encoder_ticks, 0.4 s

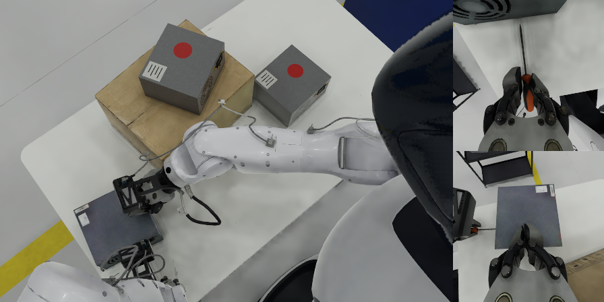R joints -41 -102 38 -43 -72 -31 24, 456 234 110, 22 78 -59, 96 -28 -1, 0. L joints -17 -64 85 -112 -48 17 24, 301 295 29, 32 -7 -95, -30 -95 -3, 17. Camera 145 224 1082, 27 -23 -93, -66 -76 0
1583,890,2485,1556,1224,1700,2322,0,1850,1320,3012,777,1498,2246,2317,17

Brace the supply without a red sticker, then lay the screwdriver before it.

1592,898,2472,1529,1250,1707,2337,0,1875,1316,3004,798,1496,2244,2317,0
